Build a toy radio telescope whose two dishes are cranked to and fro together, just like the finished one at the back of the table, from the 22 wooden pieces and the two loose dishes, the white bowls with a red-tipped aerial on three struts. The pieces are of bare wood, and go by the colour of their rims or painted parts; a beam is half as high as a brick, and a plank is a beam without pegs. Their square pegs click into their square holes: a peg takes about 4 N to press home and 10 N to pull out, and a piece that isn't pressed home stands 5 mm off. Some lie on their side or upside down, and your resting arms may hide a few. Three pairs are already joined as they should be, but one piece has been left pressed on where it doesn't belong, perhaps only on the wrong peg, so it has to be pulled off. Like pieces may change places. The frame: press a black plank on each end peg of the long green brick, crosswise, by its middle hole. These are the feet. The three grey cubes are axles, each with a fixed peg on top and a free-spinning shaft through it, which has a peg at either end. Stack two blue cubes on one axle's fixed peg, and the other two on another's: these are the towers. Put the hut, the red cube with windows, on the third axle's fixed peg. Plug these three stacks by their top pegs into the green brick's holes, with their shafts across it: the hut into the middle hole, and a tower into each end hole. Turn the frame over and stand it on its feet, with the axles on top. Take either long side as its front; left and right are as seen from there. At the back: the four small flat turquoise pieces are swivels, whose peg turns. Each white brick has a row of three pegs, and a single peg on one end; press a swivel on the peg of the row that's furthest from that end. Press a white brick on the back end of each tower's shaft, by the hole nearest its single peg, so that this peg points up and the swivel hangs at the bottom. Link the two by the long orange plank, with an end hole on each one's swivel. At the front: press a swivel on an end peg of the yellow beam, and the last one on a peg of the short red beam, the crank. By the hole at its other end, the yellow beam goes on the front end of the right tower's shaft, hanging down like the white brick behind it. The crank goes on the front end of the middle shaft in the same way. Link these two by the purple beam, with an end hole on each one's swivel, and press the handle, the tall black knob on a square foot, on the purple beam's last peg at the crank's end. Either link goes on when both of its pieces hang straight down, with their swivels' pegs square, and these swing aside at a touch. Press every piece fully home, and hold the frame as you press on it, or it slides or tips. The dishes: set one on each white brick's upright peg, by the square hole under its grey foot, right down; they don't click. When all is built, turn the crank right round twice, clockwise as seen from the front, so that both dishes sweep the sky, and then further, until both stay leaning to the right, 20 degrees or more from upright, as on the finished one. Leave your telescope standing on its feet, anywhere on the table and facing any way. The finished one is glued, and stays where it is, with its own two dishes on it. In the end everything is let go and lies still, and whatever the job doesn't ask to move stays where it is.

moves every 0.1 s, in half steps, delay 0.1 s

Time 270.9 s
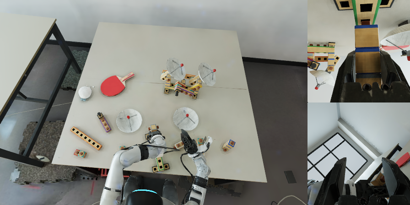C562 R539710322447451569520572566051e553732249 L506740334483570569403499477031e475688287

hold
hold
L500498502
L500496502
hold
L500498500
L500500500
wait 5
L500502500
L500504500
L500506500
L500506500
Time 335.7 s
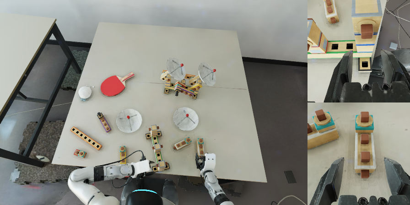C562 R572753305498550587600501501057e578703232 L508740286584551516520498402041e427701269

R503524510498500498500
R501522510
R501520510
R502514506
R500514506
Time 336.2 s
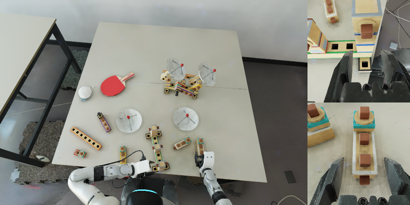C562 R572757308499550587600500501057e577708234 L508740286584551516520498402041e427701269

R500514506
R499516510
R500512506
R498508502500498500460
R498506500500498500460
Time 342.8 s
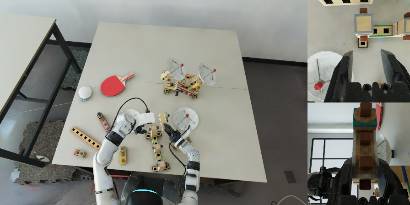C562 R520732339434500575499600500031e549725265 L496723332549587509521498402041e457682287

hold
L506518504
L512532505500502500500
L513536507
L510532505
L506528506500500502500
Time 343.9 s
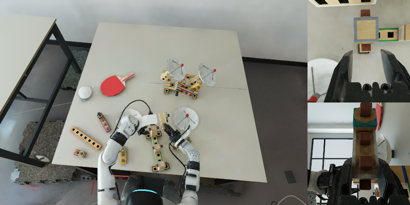C562 R520732339434500575499600500031e549725265 L499731333549587508520498402041e460687288

L506522502
L504520502500502504500
L500514502500502504460
L498510500500500502460
L498508498498500500472
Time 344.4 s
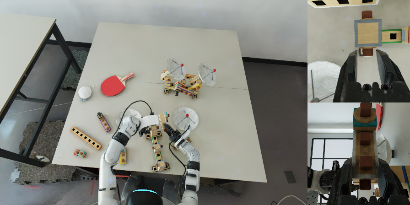C562 R520732339434500575499600500031e549725265 L500733334548587509520499402021e462688288

L500508498498500500487
L498508498498500500487
L500508498498500502487
L500508498
L498508498
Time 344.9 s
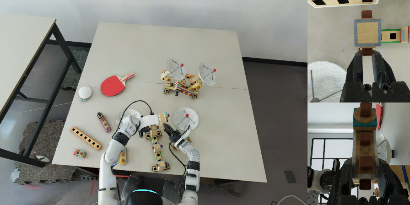C562 R520732339434500575499600500031e549725265 L500734334549587508520498402013e462688288

L500506498
L500506498
L498506498
L500506498
L500506498
L498506498
L500506498
L498506498
L498506500
L500506498
L498506500
L500506498
R498500500 L498506498
R498500502 L500506498
R494500500 L498506500
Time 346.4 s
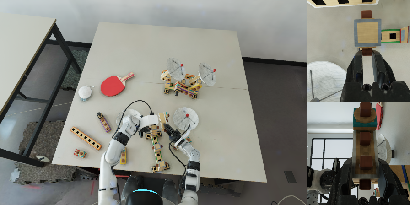C562 R520731339434500575499600500031e549725265 L500734334548587508520498402013e463688288

R492502499 L498506500
R492502499 L500506498
R494502498 L500506498
R492502497 L500506498
R492504497 L498506500
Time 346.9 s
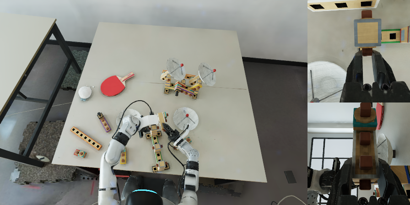C562 R518731339434500575500600500031e548725265 L500734334549587508520498402013e463688288

R496502498 L498506500
Re490504501 L500506498
Re490502501 L500506498
R502504498 L500506498
R502504498 L498506500
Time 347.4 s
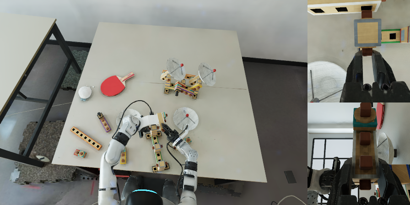C562 R517731339434499575499600500031e546726265 L500734334549587508520498402013e463688288

R500502498 L498506500
L498506498
R500504498 L500506498
L500506498
L498506500
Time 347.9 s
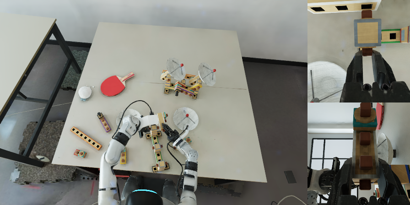C562 R517731339434500575500600500031e546726264 L500734334548587508520498402013e463688288

L500506498
L500506498
L500506498
R498500500 L500506498
L498506498
R496500500 L498506498
R496500500 L498506498
R494500500 L498506500
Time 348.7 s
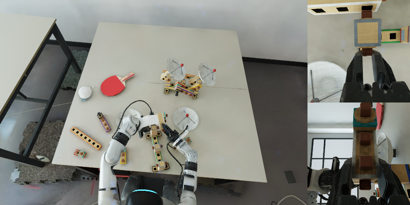C562 R517731339434500575499600500031e546727264 L500734334548587508520498402013e463688288

R494498500 L498506500
L498506498
L498506498
L500506498
L498506500
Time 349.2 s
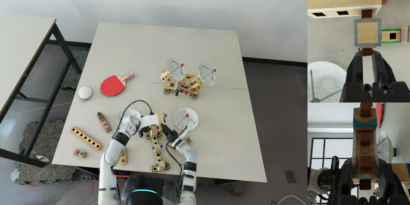C562 R516731339434500575499600500031e545727264 L500734334548587508520498402013e463688288

L498506498
L498506498
L500506498
L498506500
L498506500
L500506498
L500506498
L500506498
L498506498
L498506500
R498500498 L498506498
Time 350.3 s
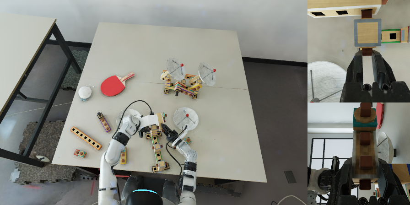C562 R516731339434500575499600500031e545727264 L500734334548587508520498402013e463688288

R496500498 L498506498
L500506498
R496500500 L498506500
R496500498 L498506498
R496502498 L500506498
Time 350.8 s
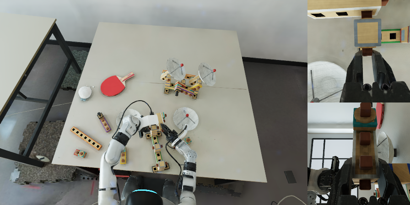C562 R515731339434500575499600500031e545727264 L500734334548587508520498402013e463688288

L500506498
L498506500
L498506498
L500506498
L500506498
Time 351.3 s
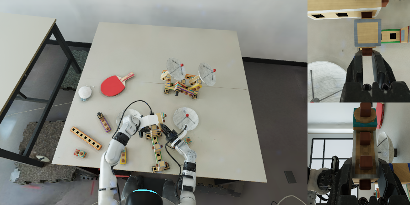C562 R515731339434499576499600500031e544727264 L500734334548587508520498402013e463688288

L498506500
L498506498
L500506498
L500506498
L498506500
L498506498
L500506498
R494500498498498500490 L502506498
R488500497 L504504498500502500490
R488500497 L508504495
R486498495500496500490 L510504495
R481498493 L512502495500504498490
R480500493 L514502495
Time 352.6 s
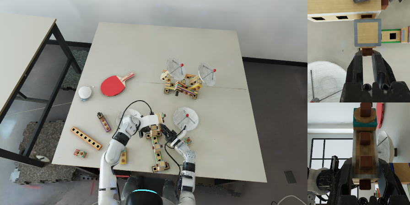C562 R514731339435500576499600500031e544728264 L500734334548587508520498402013e463688288

R482498495 L512502495
R484498495 L512502495
R486498495 L512502495
R488498495 L510502495
R488498495 L510502495
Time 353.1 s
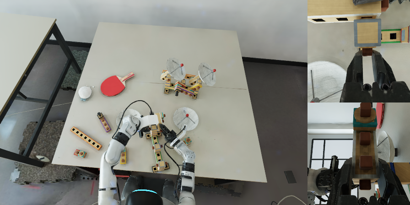C562 R514731339435500576499600500031e543728263 L500734334548587508520498402013e463688288

R488498495 L512502495
R490498495 L510502495
R492498497 L510502495
R492498497 L510502495
R494498496 L512502495
R494498496 L512502495
R494498496 L510502495
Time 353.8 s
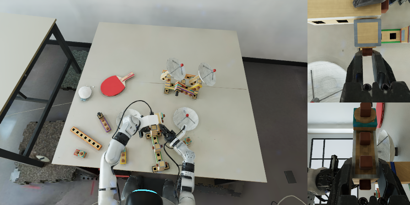C562 R513731339435500576499600500031e543728263 L500734334548587508520498402013e463688288

R494498496 L510502495
R494498496 L510502495
R494500496 L510502495
R494500498 L512502495
R494500498 L512502495
R496500496 L510502495
R496500496 L510502495
R494500498 L510502495
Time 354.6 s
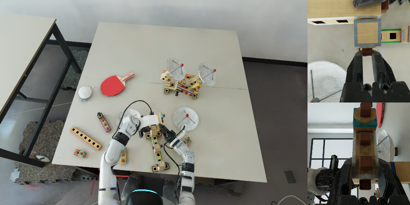C562 R513731339435500576499600500031e543728263 L500734334548587508520498402013e463688288

R500500500 L504504498
R506500502500500500490 L500504500500500500490
R510500503 L496506500500498502490
R510500503 L498506498
R508500501 L498506498
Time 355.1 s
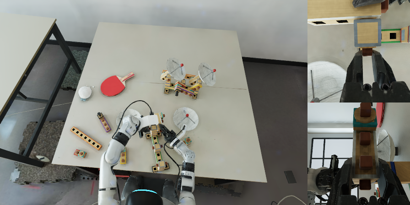C562 R513731339434500575499600500031e543728264 L500734334548587508520499402013e462688288

R508500501 L498506500
R508500501 L498506500
R508500501 L498506500
R508500501 L500506498
R508500501 L500506498
R506500502 L500506498
R506500502 L498506500
R504500502 L498506500
R504500502 L500506498
R504500502 L500506498
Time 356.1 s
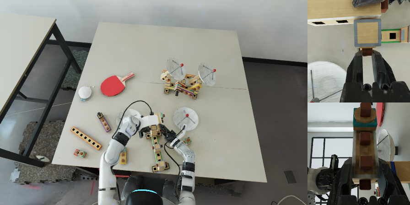C562 R513731338433500575499600500031e544728264 L500734334548587508520499402013e462688288

R504500502 L500506498
R504502502 L498506500
L498506500
L498506500
R502500502500502500521 L498506500498500500514
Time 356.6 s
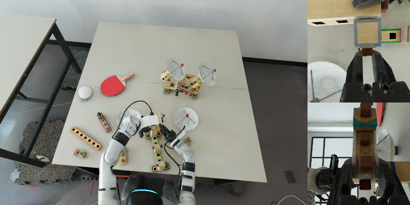C562 R513731338433500575499600500031e544728264 L500734334548587508519499402013e462688288

R502500502500502500521 L498506500498500500511
R504500504500504500517 L498506500498500500508
R506500506 L502494500
R504500504 L502492502
L502494502
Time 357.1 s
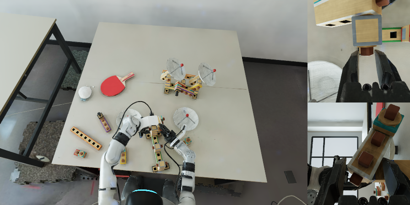C562 R513731338433500574500600500051e544728264 L500735334548588508520498402023e463689288

L500494502
R520500505 L492478499
R537500508 L486464497
R541500509 L482462495
R524500506 L490478495
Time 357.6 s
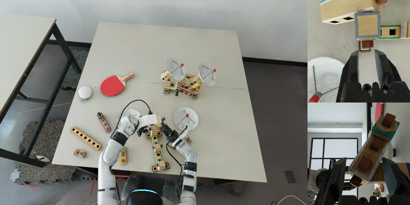C562 R517731339434500575499600500051e546726264 L498731334548588509520499402023e461687288

R520502505 L490486495
R516504503 L492486497
R518502503 L492484497
R518502503 L494486496
R514504501 L492490497
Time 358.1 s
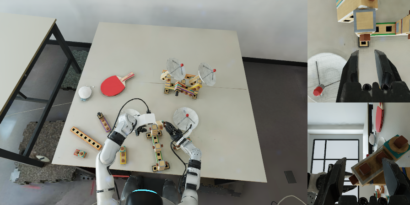C562 R522731341435499576498600500051e549723267 L496727333548588508519499402023e458684287

R514506501 L494490496
R514506501 L494488498
R512506501 L494492498
R504506500 L496496500
R502504498
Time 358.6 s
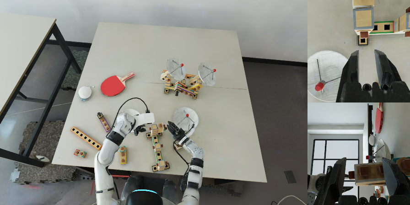C562 R525731341435499576498600500051e551720268 L495725333548588508519499402023e457683287

hold
hold
hold
hold
hold
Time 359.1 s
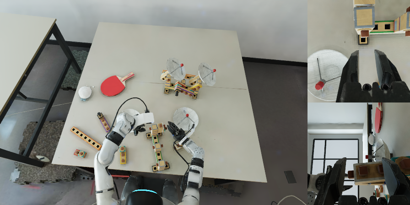C562 R525731341434499575499600500051e551720268 L494725333548588508520498402023e457683287

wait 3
R504502498505496486506
R508504493512494471506
R509506489517490461500
R507506489519490461500
R509510489519490461500
R507510489519488461500
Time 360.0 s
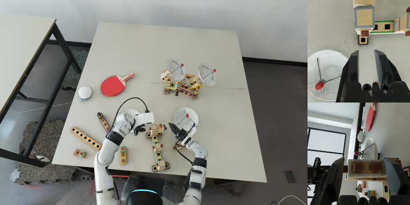C562 R527732339431508572521597510056e554719268 L495725333548588508520498402023e457683287

R511510489519488461500
R511512489521488460500
R509508491524488462500
R511510491524488462500
R511508489522486462500
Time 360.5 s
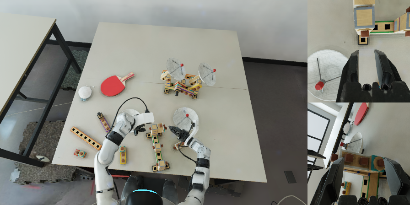C562 R530733337428518567547584528056e558717266 L495725333548588508520498402023e457683287

R511508489522486462500
R511508489522484464500
R511508491524484464500
R513510491522484464500
R511506491524482464500
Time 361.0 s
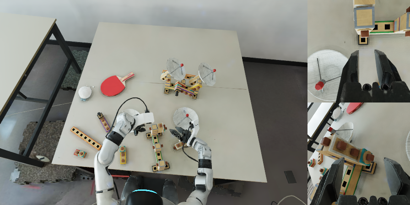C562 R532735335427527562563563546056e561715265 L495725333548588508520498402023e457683287

R513506491522480464500
R512504493524480464500
R514504493522480464500
R512506493522480464500
R514504493520478465500
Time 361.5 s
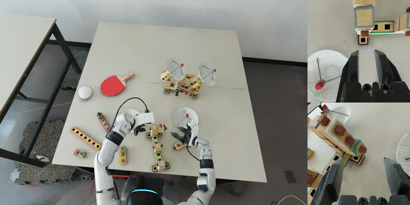C562 R534736333426538556567536564056e563713265 L495725333548588508520498402023e457683287

R514504493520478465500
R515506491518478465500
R515506491518478465500
R516504493518476465500
R516504493516474465500
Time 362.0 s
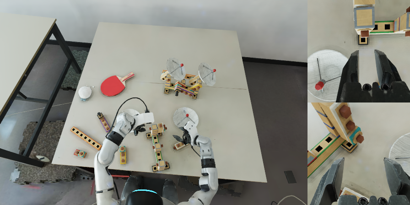C562 R537738331429550549561509579056e564710265 L495725333548588508520498402023e457683287

R512504495510484477500
R510504497503494490500
R506500502
R506500502
R506498504
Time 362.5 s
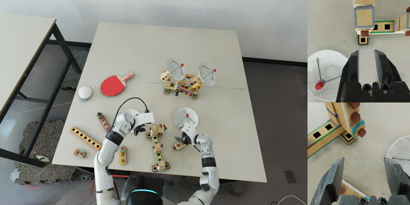C562 R538738330431557544553498585056e565709266 L495725333548588508520498402023e457683287

R504498502
hold
hold
hold
hold
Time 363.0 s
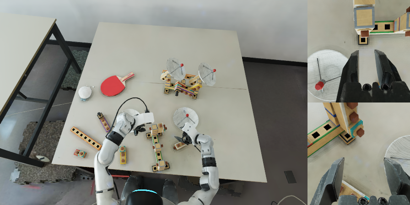C562 R538738330431556545553498585056e565708266 L495725333548588508520498402023e457683287

hold
R504504496505492488500
R508506493508482473500
R509508491510476463500
R511506491509474461500
R513508489507474461500
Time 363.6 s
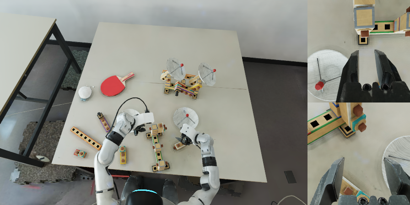C562 R540739329435564541544487589056e565707266 L495725333548588508520498402023e457683287

R513506489507474461500
R513506491505474462500
R515508491503474462500
R515508491503474462500
R519508489501476460500
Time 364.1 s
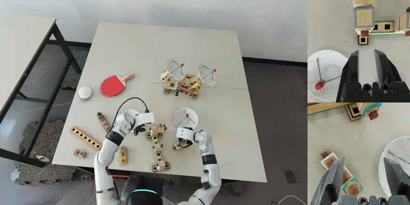C562 R542740327447579532519474595056e565703268 L495725333548588508520498402023e457683287

R517508489499476460500
R515506491499476460500
R517508491497476458500
R517508491497476458500
R517506491495478458500
